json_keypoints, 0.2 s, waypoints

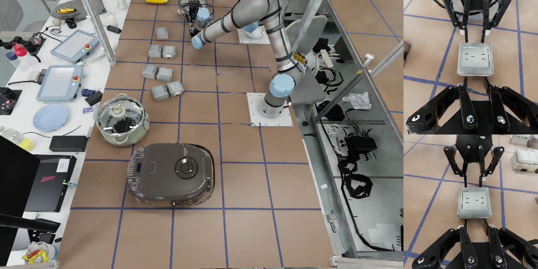R 468 -392 28, -9 49 -86, 99 17 0, 43. L 444 -271 27, 8 -49 -87, -99 -17 0, 44. Camera 469 1124 1033, -4 -48 -87, -100 0 5
{"right": {"points": [478.2, -451.7, 131.3, 436.6, -397.8, 27.6, 498.8, -387.0, 27.5]}, "left": {"points": [433.8, -212.4, 130.5, 412.3, -276.9, 26.6, 475.3, -266.0, 26.4]}}

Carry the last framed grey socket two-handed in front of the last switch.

{"right": {"points": [476.3, -445.1, 130.0, 434.2, -391.2, 26.4, 496.8, -380.4, 26.1]}, "left": {"points": [435.3, -218.9, 131.1, 413.8, -283.6, 27.3, 476.3, -272.9, 27.1]}}
